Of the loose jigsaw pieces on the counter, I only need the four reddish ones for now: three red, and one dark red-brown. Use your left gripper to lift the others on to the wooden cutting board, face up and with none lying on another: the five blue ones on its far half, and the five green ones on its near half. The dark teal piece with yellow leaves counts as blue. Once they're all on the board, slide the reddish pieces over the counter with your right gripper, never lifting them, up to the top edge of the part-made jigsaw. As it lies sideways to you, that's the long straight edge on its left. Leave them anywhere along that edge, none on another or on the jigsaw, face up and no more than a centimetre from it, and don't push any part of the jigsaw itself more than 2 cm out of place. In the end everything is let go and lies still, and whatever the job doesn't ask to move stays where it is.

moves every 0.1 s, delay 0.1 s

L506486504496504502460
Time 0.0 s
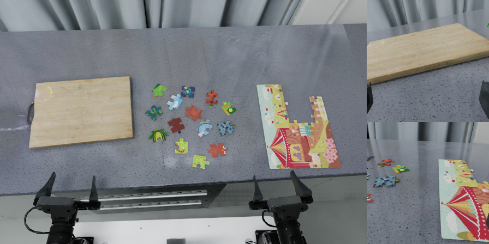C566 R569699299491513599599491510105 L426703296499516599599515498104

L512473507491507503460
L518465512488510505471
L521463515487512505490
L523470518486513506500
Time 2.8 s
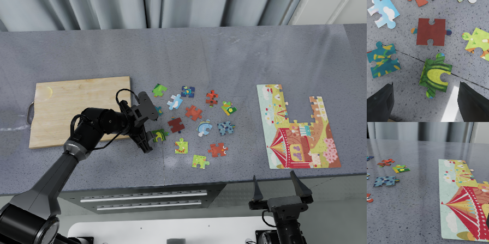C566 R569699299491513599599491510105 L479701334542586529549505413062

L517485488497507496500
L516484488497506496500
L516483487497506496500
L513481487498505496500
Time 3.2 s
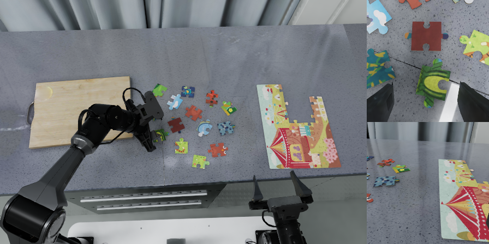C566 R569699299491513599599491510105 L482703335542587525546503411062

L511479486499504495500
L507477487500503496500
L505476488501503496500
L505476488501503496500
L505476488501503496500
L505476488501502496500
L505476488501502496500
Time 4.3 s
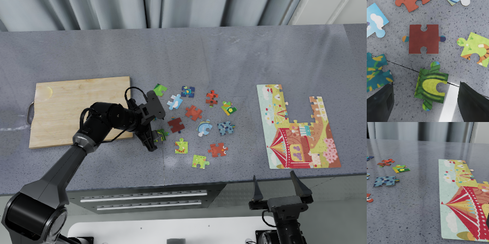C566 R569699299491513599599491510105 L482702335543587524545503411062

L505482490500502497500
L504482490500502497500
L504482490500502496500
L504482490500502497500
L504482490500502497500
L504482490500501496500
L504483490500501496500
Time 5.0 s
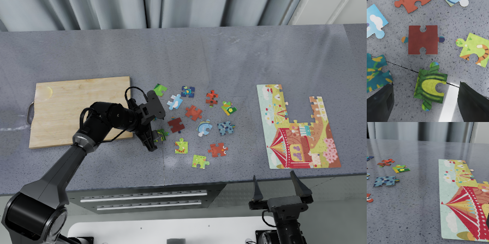C566 R569699299491513599599491510105 L482702335543587524544503410062

L504483490500502497500
L504483490501502497500
L504483490500501497500
L504483490500501496500
L504483490500501496500
L504483490501502497500
L504483490501502497500
L504483490500501497500
L504483490500501496500
L504483490500501496500
L504483490501502497500
L504483490500502497500
L511497491500502496500
L517510492499502496500
L516509492499502496500
L514509493499502496500
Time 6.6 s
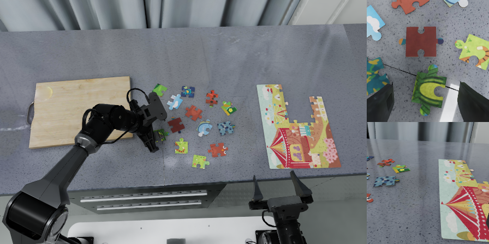C566 R569699299491513599599491510105 L485706335544587523544502410062

L512507494499502497500
L510507494499501497500
L509507493499501497500
L507505493499501497500
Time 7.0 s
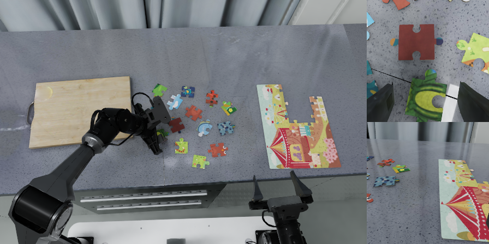C566 R569699299491513599599491510105 L486712335544587523544502410062

L507503493499501497500
L507503493497501498500
L506503492496501498500
L506499491497502498500
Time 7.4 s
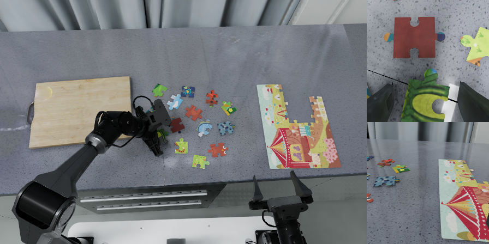C566 R569699299491513599599491510105 L486717336543587522544501410062

L506494491498502497500
L505494491498502498495
L505494491498501498495
L504494492498501498490
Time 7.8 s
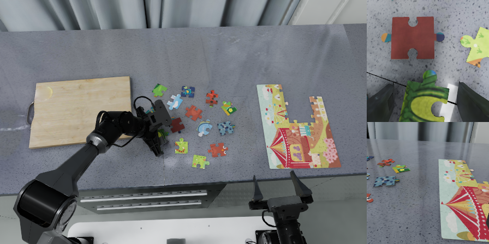C566 R569699299491513599599491510105 L487717336544587522543501410057

L504494491498501498490
L504494491498501498490
L504494491498501498490
L503494491498501498490
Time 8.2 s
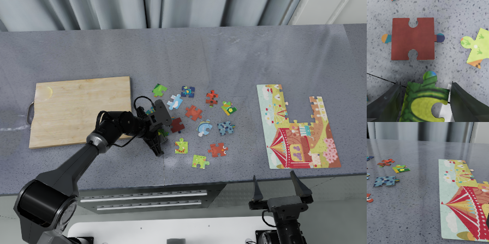C566 R569699299491513599599491510105 L487717336544587522543501410043

L503494491498501498490
L503494491498501498490
L503494491498501499495
L503494491498501499495
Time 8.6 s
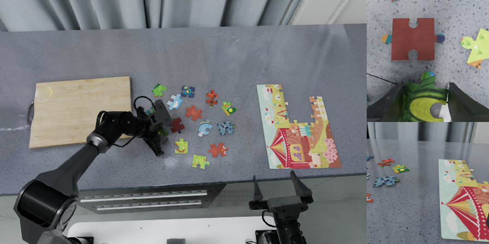C566 R569699299491513599599491510105 L487717336544587522544501410042

L501480491500502499495
L499466490502503499505
L483453491501502500500
L469442494
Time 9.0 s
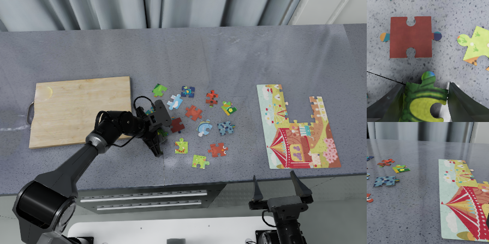C566 R569699299491513599599491510105 L486713334544587521541501409042

L473454495
L483470495
L497481494
L504483493500501497500
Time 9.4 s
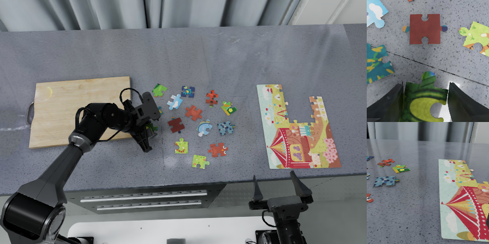C566 R569699299491513599599491510105 L479704335543588522543501410042

L504483494501501497500
L503484494501501497500
L503484494501501497500
L503484494
L503485494
L503485494
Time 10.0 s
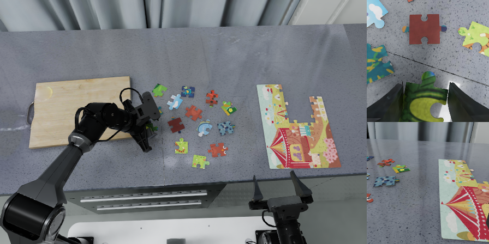C566 R569699299491513599599491510105 L479703335543587522543502410042

L503487495
L503490495
L503490496
L503490496
L503490496
L503490496
L503490496
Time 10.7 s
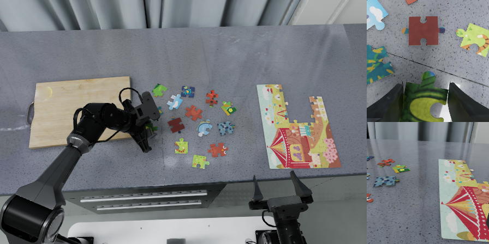C566 R569699299491513599599491510105 L479702334544587522543502410042

L502492497
L502495498
L501498499
hold
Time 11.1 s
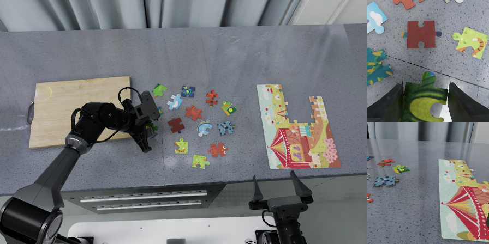C566 R569699299491513599599491510105 L480700334545586522542501409042

hold
L486500503500494501500
L471501506500487501500
L467503507500485502500
L459506509500482502500
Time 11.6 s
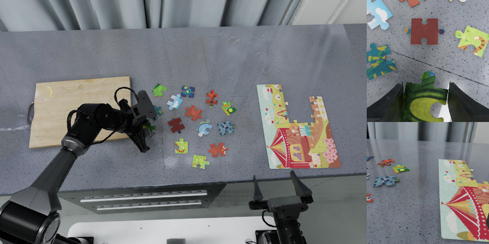C566 R569699299491513599599491510105 L475699334543586526549501413042

L456507510500480502500
L466506508500484501500
L465506508500483501500
L460506508500481501500
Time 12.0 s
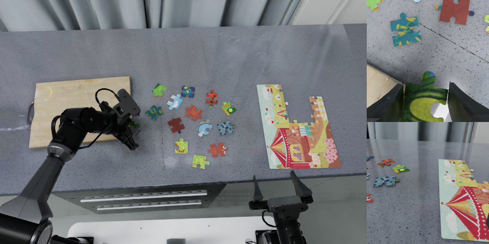C566 R569699299491513599599491510105 L463700335537587533566501425042

L453506508500478502500
L449506509500477502500
L463506508500483502500
L463507508500483502500
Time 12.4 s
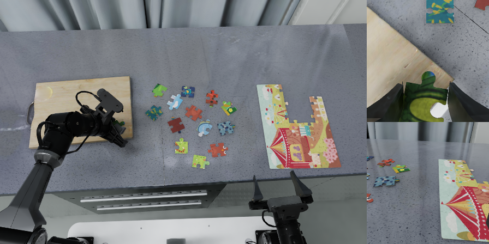C566 R569699299491513599599491510105 L451700335529587540579501439042

L458507508500481502500
L465506507500485502500
L462506507500484502500
L458506507500482502500
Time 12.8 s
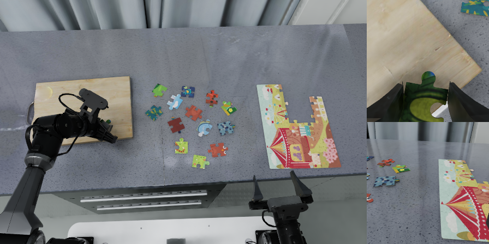C566 R569699299491513599599491510105 L442700336523587543588501452042

L451506508500478502500
L447506508500477503500
L461506507501483503500
L461505507501483503500
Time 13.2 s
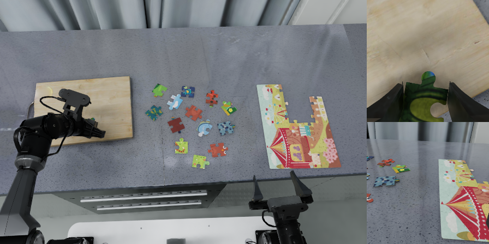C566 R569699299491513599599491510105 L428700337512588547597501474042

L456504508501482503500
L463504507501485503500
L460505508501484503500
L456505509501482503500
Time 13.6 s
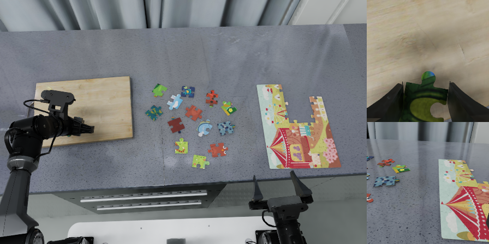C566 R569699299491513599599491510105 L419700337505588548599501489042

L449507509501479503500
L445509510501477503500
L458509508501484503500
L459511508501484504500
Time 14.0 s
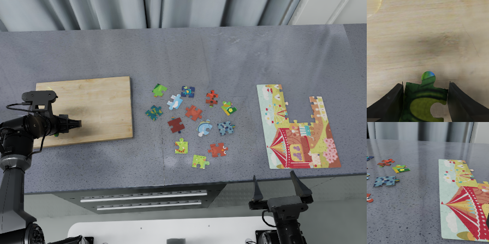C566 R569699299491513599599491510105 L406701337494588548599500511042

L455513508501483504500
L461512508501485504500
L464516506500487503500
L467519505500488503500
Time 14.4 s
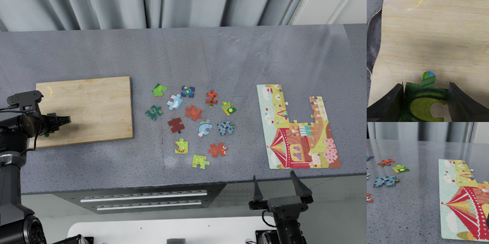C566 R569699299491513599599491511105 L398704338487588546596500526042

L473522504500492504500
L481525503500496504500
L488524502499499504500
L490522502498500504500
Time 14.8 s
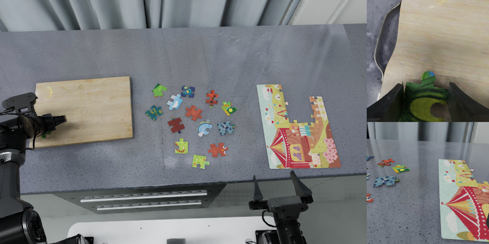C566 R569699299491513599599491511105 L394709338484588546594500533042

L491516502498500504500
L491512502499500504500
L491509502499501504514
L491508502499501504513
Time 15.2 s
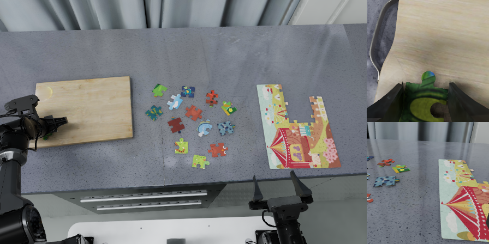C566 R569699299491513599599491511105 L393712338484588545594500534046

L491507501499501504507
L492507501499501504500
L492507502499501504500
L492507502499501504500
L491491501500501504500
L490476500500500505500
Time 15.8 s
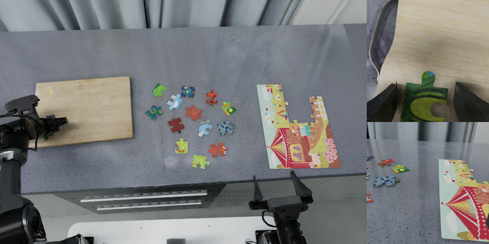C566 R569699299491513599599491511105 L393711338484588544594500534054

L505472502500505504508
L518473504501509503508
L529479506500512502500
L523487506500511502500
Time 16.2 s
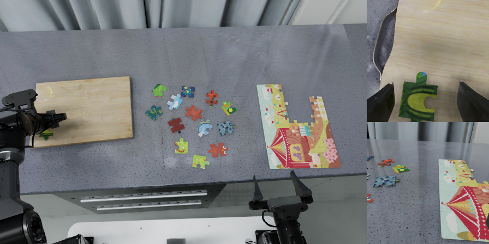C566 R569699299491513599599491511105 L398703339487588546596499528061

L526492506500512503500
L530496506501514504500
L531497507501514504500
L534499507501515504500
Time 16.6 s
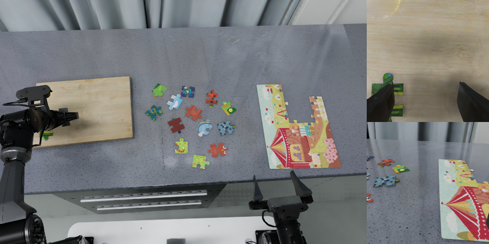C566 R569699299491513599599491511105 L409700341494588547599499515061

L536501507500515503500
L533501507500514503500
L534500508501515503500
L534501508501515504500
